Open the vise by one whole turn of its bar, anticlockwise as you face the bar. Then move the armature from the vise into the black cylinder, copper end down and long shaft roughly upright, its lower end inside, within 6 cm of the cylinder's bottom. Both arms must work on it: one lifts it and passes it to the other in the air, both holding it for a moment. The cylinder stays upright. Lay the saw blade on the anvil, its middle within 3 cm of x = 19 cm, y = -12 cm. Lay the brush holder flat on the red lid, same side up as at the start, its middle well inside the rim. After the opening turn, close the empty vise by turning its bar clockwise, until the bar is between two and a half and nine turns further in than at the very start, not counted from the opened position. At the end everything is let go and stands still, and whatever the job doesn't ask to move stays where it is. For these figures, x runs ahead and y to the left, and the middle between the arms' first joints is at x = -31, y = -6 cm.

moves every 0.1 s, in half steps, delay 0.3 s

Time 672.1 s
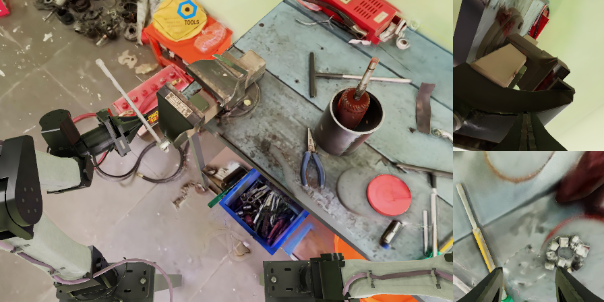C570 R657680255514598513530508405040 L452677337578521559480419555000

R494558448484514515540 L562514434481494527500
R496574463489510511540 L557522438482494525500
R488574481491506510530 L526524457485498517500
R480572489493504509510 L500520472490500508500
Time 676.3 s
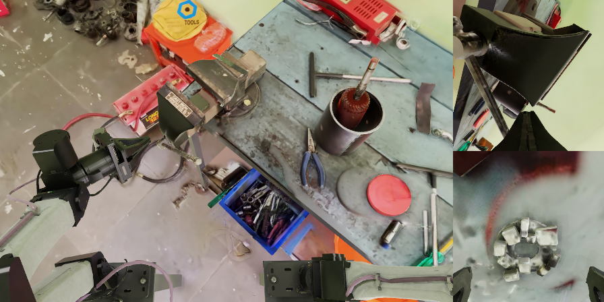C570 R653700241501600500486501401088 L456670320573532560491417555000

R512526504498504494500
R512516504
R510512504
R508514503
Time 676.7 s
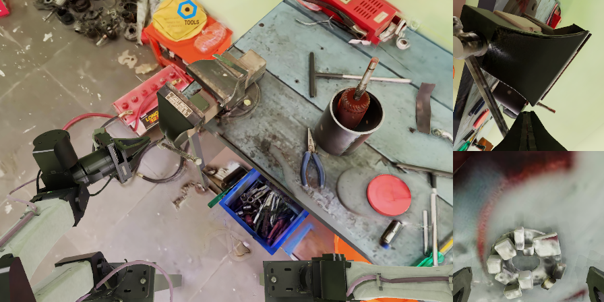C570 R653704241501600501480501402088 L456670320573532560491417555000

R506518504
R506516504
R506512504497500499500
R506512504
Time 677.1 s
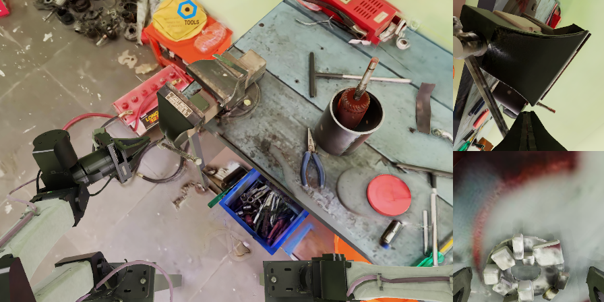C570 R653706241502600500479501402088 L456670320573532560491417555000

R506512504
R506512504
R506512504
R506510504
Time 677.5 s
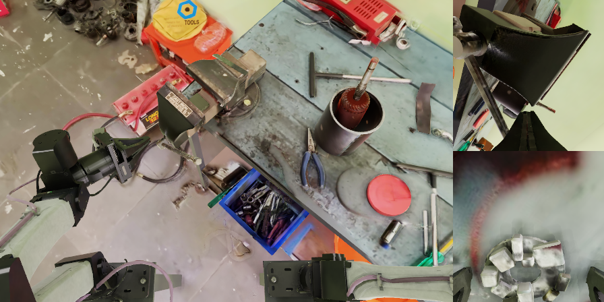C570 R652706241502600500479500402088 L456670320573532560491417555000

R503510503500500500460
R503510503500500500460
R501510504500500500460
R501510504502500499460
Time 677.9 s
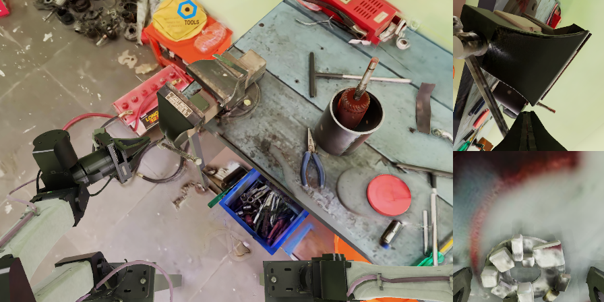C570 R653706241502600499479500402079 L456670320573532560491417555000

R501510504502500499460
R501510504502500499460
R500510504
R500510504
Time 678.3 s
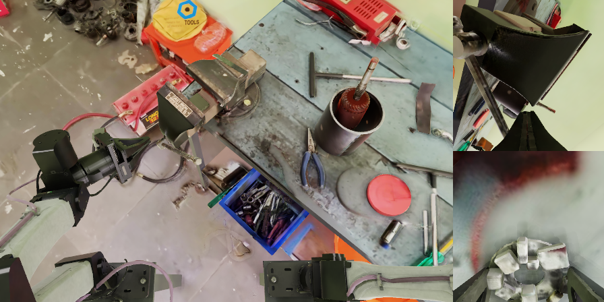C570 R653706241502600499479500402057 L456670320573532560491417555000

R498510505
R497510503
R497510503
R498510505
R498510505
R498510505
R491494504501500504490
R484480504501500508490
R485442506501500508490
R483404507500500506490
R490388519501502497490
R493384531500502489490
R476398548501502487490
R464418560501502487490
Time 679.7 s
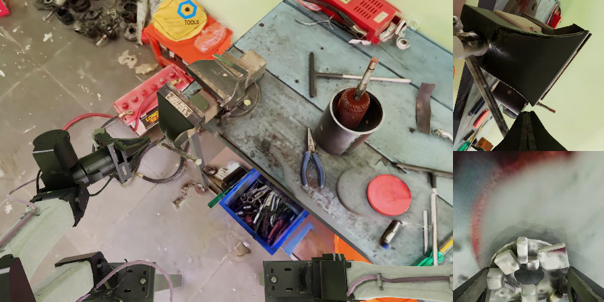C570 R651703241497600499479499402057 L456670320573532560491417555000

R447442562500502489490
R446458558501504491490
R453462555502506488490
R461458554501506487490
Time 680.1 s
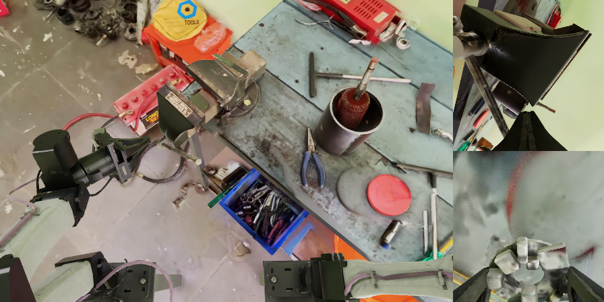C570 R646694249498600499479499402057 L456670320573532560491417555000

R464456555502506484490
R462458556502504484490
R460462555503506486490
R460462555501506487490
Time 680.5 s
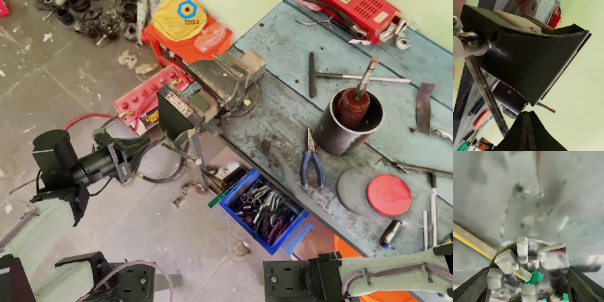C570 R635694258496600499479498402057 L456670320573532560491417555000

R458464558501506487490
R454466562502506488490
R449466561504506488490
R449466561504508488490
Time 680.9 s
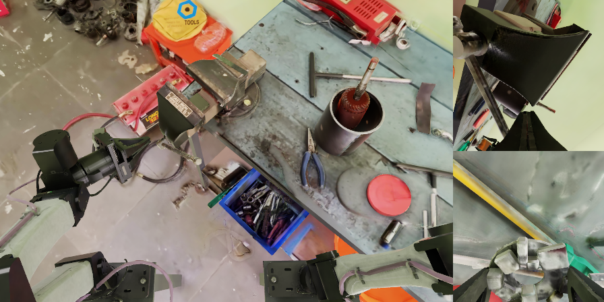C570 R626693269497600499480498402057 L456670320573532560491417555000

R449468561504508488490
R452468562504508488490
R456476563506508487490
R460482557506508487490
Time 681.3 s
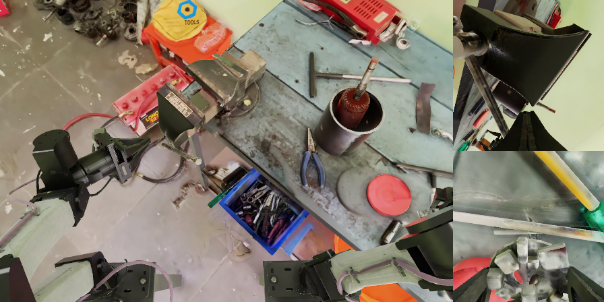C570 R615693279497600498480497402057 L456670320573532560491417555000

R478482541506508487490
R487488531506508487490
R493490526506508487490
R491494525506506487490
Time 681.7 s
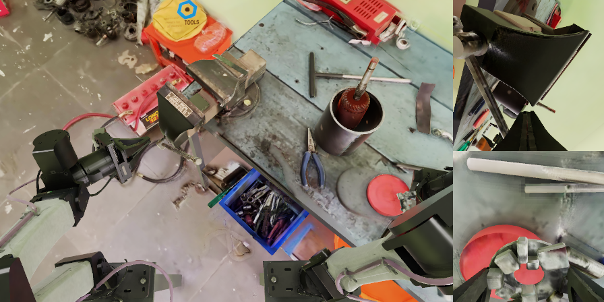C570 R607694288497600498481497402057 L456670320573532560491417555000

R493492525506502489490
R499490518504502490490
R501488513504502490490
R498488512503502492490
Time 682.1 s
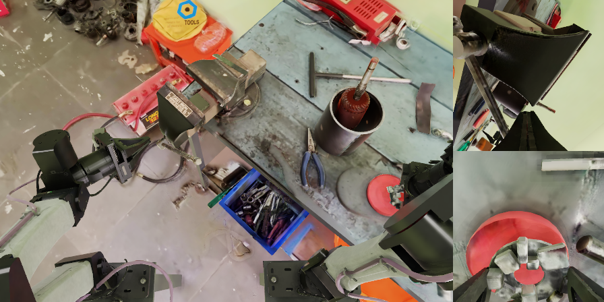C570 R603697293498600498479498402057 L456670320573532560491417555000

R495492509501500493490
R495492509501500493490
R497492508501498493490
R500490504500500494490
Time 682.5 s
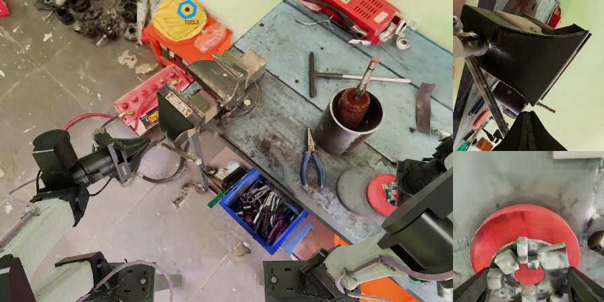C570 R602697294499600499479499402057 L456670320573532560491417555000

R503488501
R504488500
R504488499
R504488499
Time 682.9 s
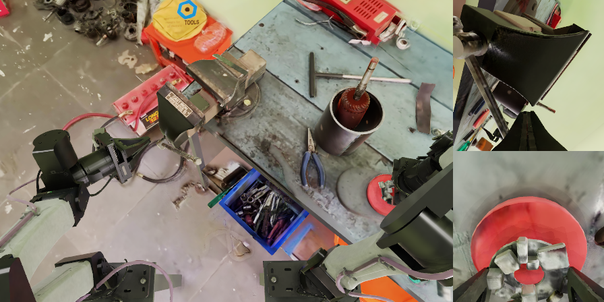C570 R601698295499600499479499402057 L456670320573532560491417555000

R504488499
R504488500
R504488500
R503488501
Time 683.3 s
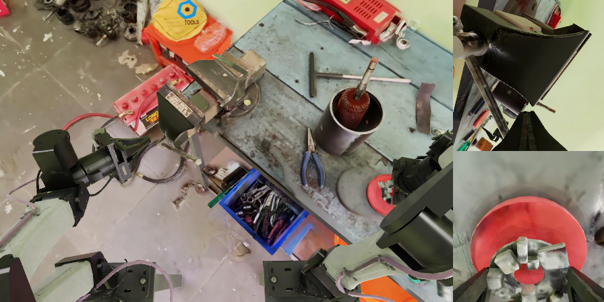C570 R601698295500600498479498402057 L456670320573532560491417555000

R503488501
R501492502
hold
hold
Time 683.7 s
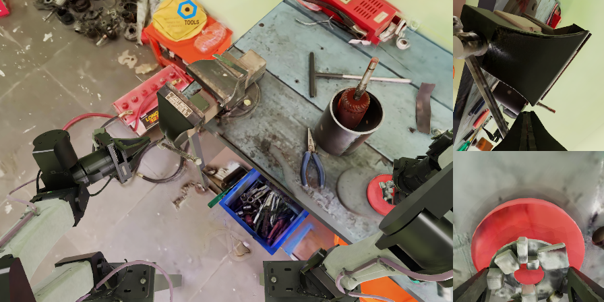C570 R601697295501600498479499402057 L456670320573532560491417555000

hold
R503512501502498499490
R507524506504498499490
R506532504
R506538504
R503536501501500502490
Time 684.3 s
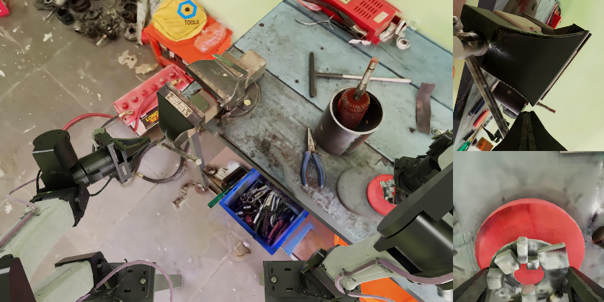C570 R601697295502600499479500402057 L456670320573532560491417555000

R499536498498500505490
R500528500
R500522500
R500516500499498503520
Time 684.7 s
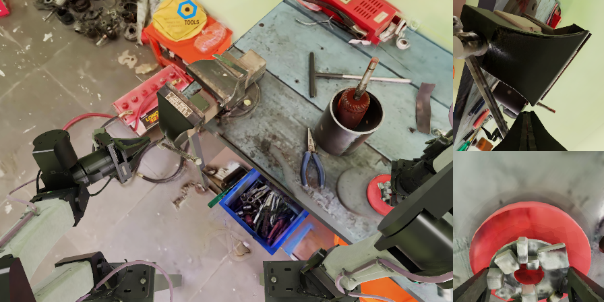C570 R601701295504600500479501402057 L456670320573532560491417555000

R499514498499498503520
R499512498499498503518
R497510497
R497488497
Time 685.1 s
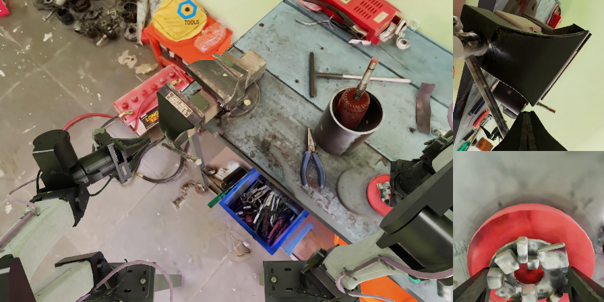C570 R601701295504600500479501402066 L456670320573532560491417555000

R497466497
R499432498
R503396503
R506376504
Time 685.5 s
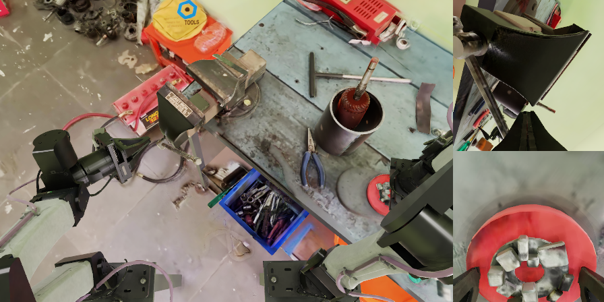C570 R601702295502600499479499402075 L456670320573532560491417555000

R499378498
R489420489496500506500
R485458484495500509500
R486482486495500509500
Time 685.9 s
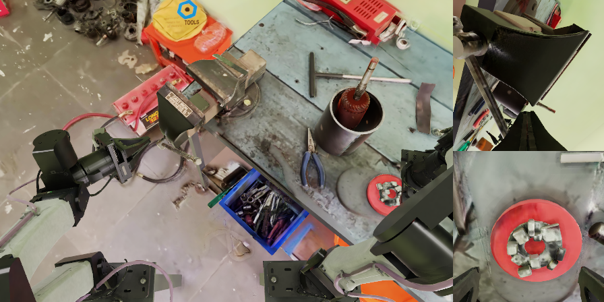C570 R603686297505600502479503402075 L456670320573532560491417555000

R490488491
R497488497
R500488500
R501488502
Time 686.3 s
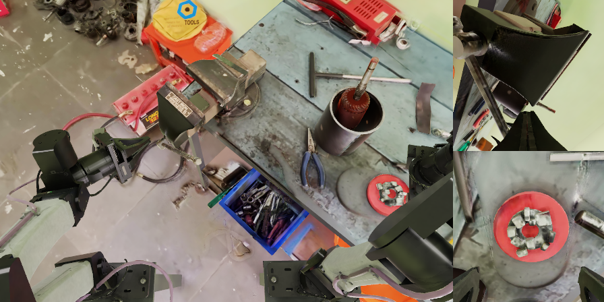C570 R601682296502600499479499402075 L456670320573532560491417555000

R501490504
R500492504
R499494503
R501496502
